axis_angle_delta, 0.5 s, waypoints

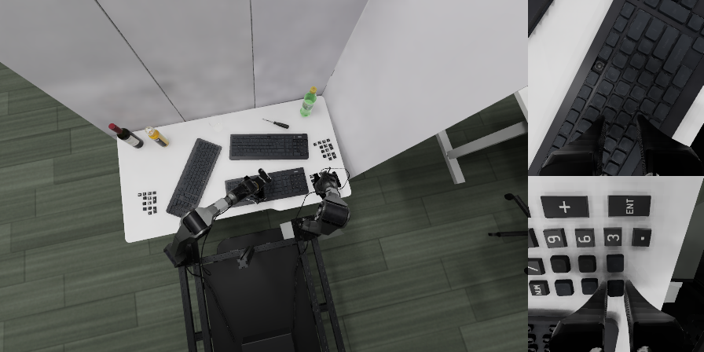R 173 -410 20, -4 0 -100, -99 -11 4, 16. L 239 -106 54, 10 -17 -98, -87 -50 0, 31. Camera 49 -102 1230, 20 -4 -98, -19 -98 0

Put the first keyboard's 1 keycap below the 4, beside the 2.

right position: 0.0 -0.1 -0.2; rotation: -0.50 -0.87 0.02 0.3; gripper: 2.8
left position: 1.5 -0.4 1.1; rotation: -0.77 -0.52 0.37 3.8; gripper: 3.1
